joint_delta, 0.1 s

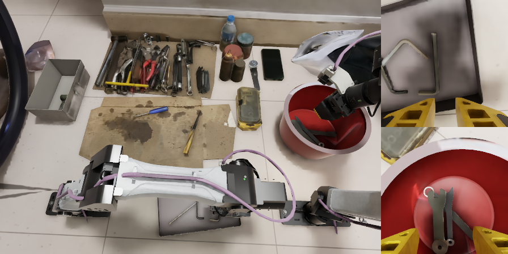R joints -14 78 69 -66 -20 -52, 280 -372 175, 32 27 -91, 65 -76 0, 49. L joints -89 130 116 -74 0 -86, 4 -88 73, 0 -2 -100, -5 -100 2, 18. Camera -83 -6 722, 46 4 -89, 4 -100 -2

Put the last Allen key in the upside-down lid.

R500500500500500500501 L500485506468500500501
